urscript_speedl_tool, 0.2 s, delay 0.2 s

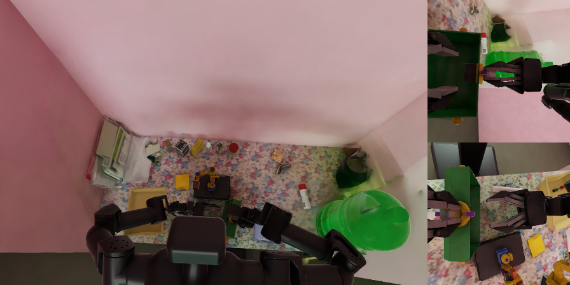R 109 1216 147, -42 90 10, 26 2 97, 16. L 28 1259 165, 98 12 -15, -15 0 -99, 51. Camera 1399, 0 92 40, 100 -1 0

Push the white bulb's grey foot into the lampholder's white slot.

speedl(in_tool([-0.011, -0.027, -0.024, 0.07, 0.37, -0.15]), a=5) # right
rq_move(255) # right
speedl(in_tool([0.013, 0.013, -0.036, 0.23, -0.42, -0.05]), a=5) # left
rq_move(154) # left
